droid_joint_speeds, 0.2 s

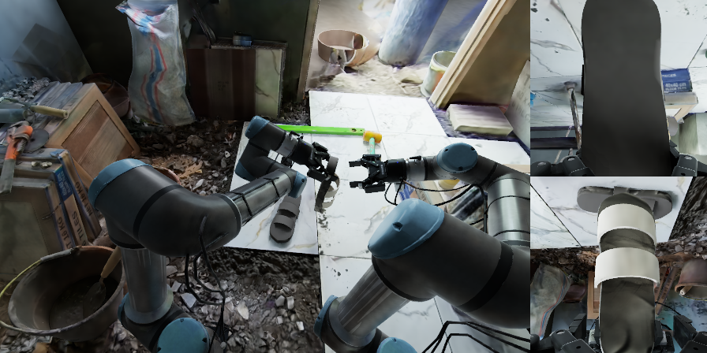R joints 56 -83 98 -54 -34 -147, 512 -178 322, 10 93 -35, -99 11 0, 88. L joints 61 -72 102 -159 -146 46, 516 -131 330, -10 -90 -43, 99 -11 0, 73. Camera -75 74 968, 65 3 -76, 8 -100 3

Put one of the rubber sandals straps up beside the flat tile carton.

[0.00, 0.00, 0.00, 0.00, 0.00, 0.00, 0.00, 0.00, 0.00, 0.01, -0.02, 0.00, -0.01, 0.34]
